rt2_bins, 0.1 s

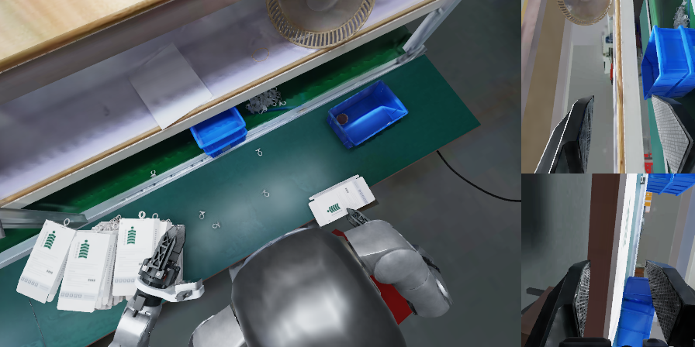R 24 -237 8, 93 27 -25, 24 7 97, 39. L 185 145 235, 64 -77 0, 0 1 -100, 41. Camera 112 7 717, 19 -11 -97, -50 -87 0

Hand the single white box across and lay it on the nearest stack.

0 131 128 129 130 119 129 129 128 128 128 128 128 128 130
